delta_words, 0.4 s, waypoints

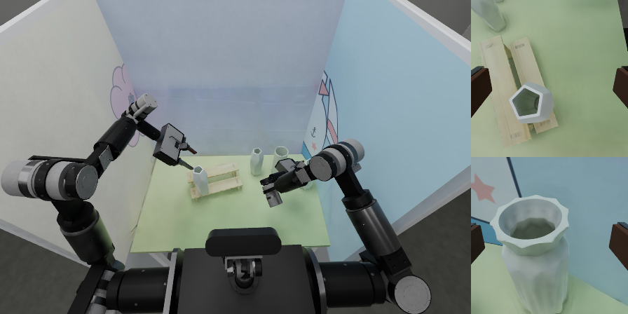R 329 902 647, 77 40 50, 53 3 -85, 74. L -208 733 581, 57 82 2, -6 6 -100, 74. Camera 1130, -2 78 63, 100 3 0

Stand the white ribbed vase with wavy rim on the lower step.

R left 13 down 25 away 3 ccw 4 tipright 3 open 1 L right 0 tipaway 0
